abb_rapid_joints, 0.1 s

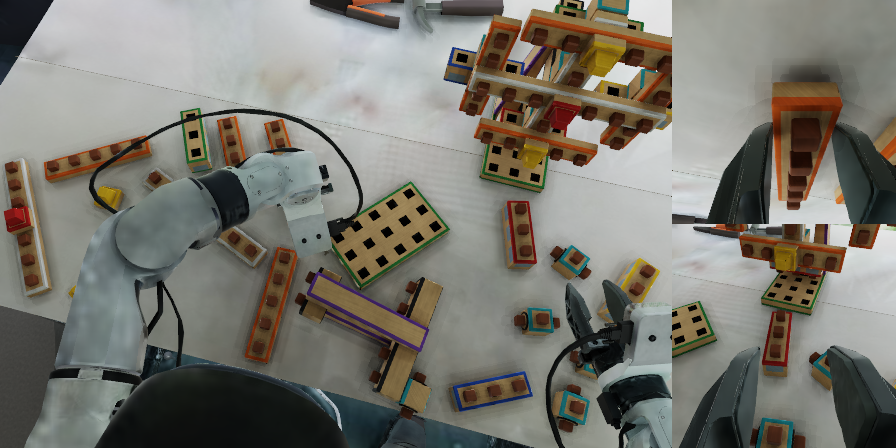R joints -33 -107 83 -15 96 -44 11, 296 -279 142, 90 29 -32, 30 -95 -1, 39. L joints -95 29 -104 39 11 -12 -58, 388 102 22, 29 17 -94, -50 87 1, 31. Camera 90 -33 687, 37 9 -92, 24 -97 0
T_ROB_R: MoveAbsJ [-33.1,-107.2,82.8,-15.1,95.6,-43.6,11.5], vmax, fine, tool0;
T_ROB_R: g_MoveTo 39.3;
T_ROB_L: MoveAbsJ [-94.5,29.1,-104.2,39.5,11.4,-12.0,-57.8], vmax, fine, tool0;
T_ROB_L: g_MoveTo 31.0;

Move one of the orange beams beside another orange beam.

T_ROB_R: g_MoveTo 39.1;
T_ROB_L: MoveAbsJ [-94.1,28.8,-104.3,39.7,11.4,-12.1,-57.7], vmax, fine, tool0;
T_ROB_L: g_MoveTo 0.0;
